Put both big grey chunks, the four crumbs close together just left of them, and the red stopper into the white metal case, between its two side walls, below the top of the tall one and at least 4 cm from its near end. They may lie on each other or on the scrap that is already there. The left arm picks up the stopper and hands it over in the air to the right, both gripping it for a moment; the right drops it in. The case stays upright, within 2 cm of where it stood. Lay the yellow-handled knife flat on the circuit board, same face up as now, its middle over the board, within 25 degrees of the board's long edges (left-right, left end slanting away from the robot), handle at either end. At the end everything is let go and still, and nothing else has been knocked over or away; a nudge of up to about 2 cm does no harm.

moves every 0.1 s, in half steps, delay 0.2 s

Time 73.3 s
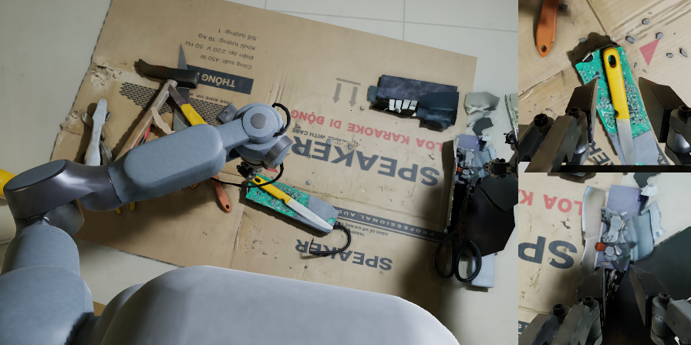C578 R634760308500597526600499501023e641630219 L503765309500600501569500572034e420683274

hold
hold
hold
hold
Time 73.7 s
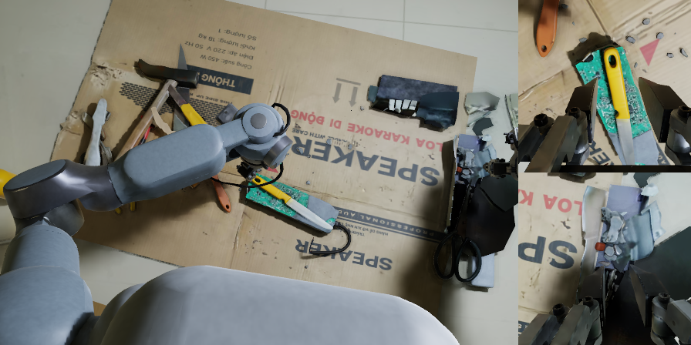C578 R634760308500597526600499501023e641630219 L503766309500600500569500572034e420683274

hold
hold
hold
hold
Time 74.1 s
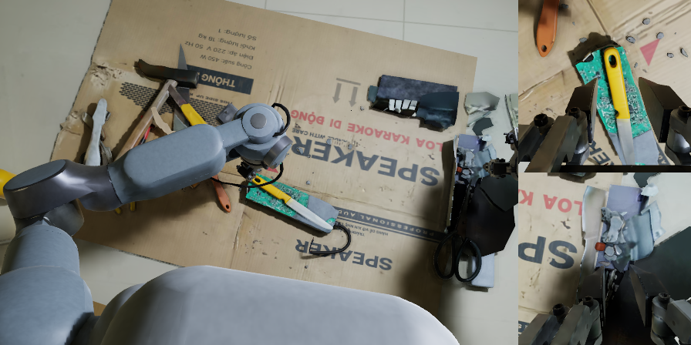C578 R634760308500597526600499501023e641630219 L503766308500600500569500572034e420683274

hold
hold
hold
hold
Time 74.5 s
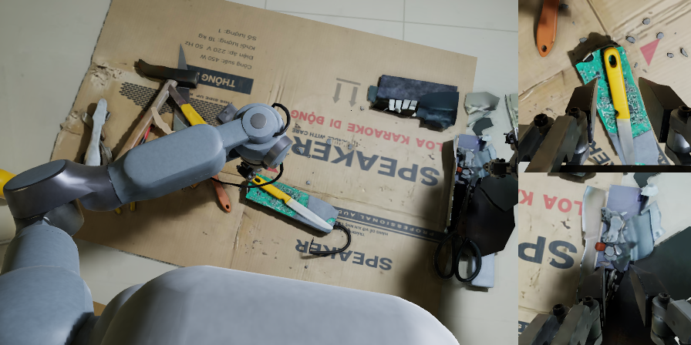C578 R634760308500597526600499501023e641630219 L503766308500600500569500572034e420683274

done
